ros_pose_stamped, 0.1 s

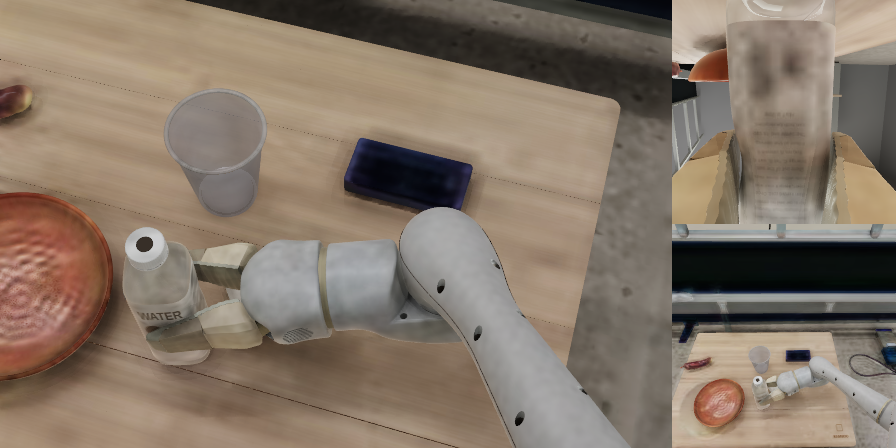R 484 90 103, -26 95 -18, -97 -26 1, 69. Camera 173 -171 953, 45 13 -88, 28 -96 0
pose: {position: {x: 0.4836, y: 0.0900, z: 0.1032}, orientation: {x: -0.608, y: 0.468, z: 0.511, w: 0.388}}
gripper: {position: 0.0688}

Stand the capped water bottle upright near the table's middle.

pose: {position: {x: 0.4837, y: 0.0901, z: 0.1020}, orientation: {x: -0.610, y: 0.467, z: 0.510, w: 0.387}}
gripper: {position: 0.1074}
